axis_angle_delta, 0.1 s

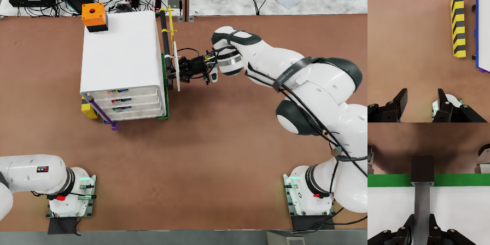R 476 85 162, -10 93 -35, -99 -11 -1, 25. L 298 654 476, -1 0 -100, 3 -100 0, 50. Camera -98 20 1039, 36 0 -93, -1 -100 -1

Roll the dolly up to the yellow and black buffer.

right position: 0.1 2.3 0.0; rotation: 0.65 0.60 -0.47 0.8; gripper: 0.0
left position: 0.0 0.0 0.0; gripper: 5.0
